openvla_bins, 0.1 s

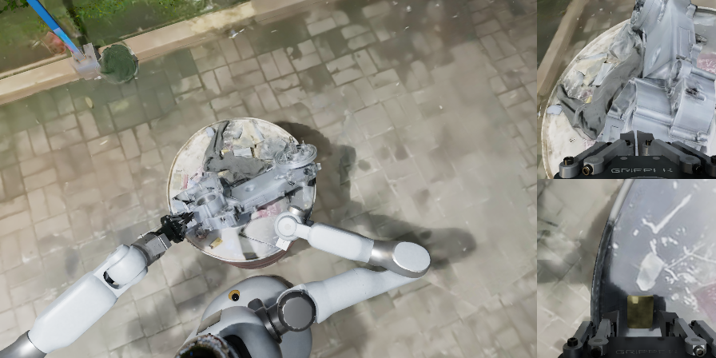R 106 146 1383, 13 1 99, -90 -43 12, 39. L -248 111 1162, 39 -38 84, 51 85 15, 4. Camera 1386, 0 -27 -96

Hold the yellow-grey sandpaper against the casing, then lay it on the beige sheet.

128 128 129 128 128 128 94 128 128 128 128 128 128 10
